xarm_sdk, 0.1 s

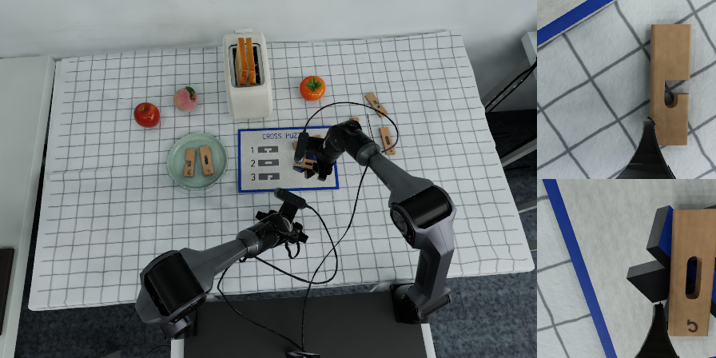R 389 -102 34, 6 13 -99, 96 -29 2, 45. L 210 14 32, 20 -14 -97, -52 -85 1, 46. Camera 42 58 974, 31 -1 -95, -6 -100 -1
right.set_servo_cartesian([389.0, -101.7, 34.1, 179.0, -8.2, 73.3])
right.set_gripper_position(385)
left.set_servo_cartesian([210.0, 13.6, 32.3, 179.2, -14.1, -31.1])
left.set_gripper_position(392)

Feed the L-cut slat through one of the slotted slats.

right.set_servo_cartesian([387.8, -102.4, 24.4, 179.1, -8.1, 73.3])
right.set_gripper_position(394)
left.set_servo_cartesian([208.9, 20.4, 20.1, 179.6, -13.2, -31.1])
left.set_gripper_position(391)
